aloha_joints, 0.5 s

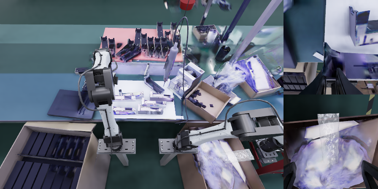R joints -94 125 89 -48 -1 -8, -24 -604 9, 1 -12 -99, -100 -8 0, 98. L joints 8 111 91 -87 -1 6, 291 217 115, -29 -2 -96, 5 -100 1, 17. Camera -197 44 843, 54 -2 -84, -1 -100 1
[0.143, 1.934, 1.588, -1.516, -0.022, 0.098, 0.18, -1.637, 2.180, 1.560, -0.830, -0.018, -0.142, 0.99]

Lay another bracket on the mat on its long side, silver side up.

[0.122, 2.065, 1.608, -1.517, -0.029, 0.075, 0.04, -1.637, 2.180, 1.560, -0.830, -0.018, -0.142, 1.00]
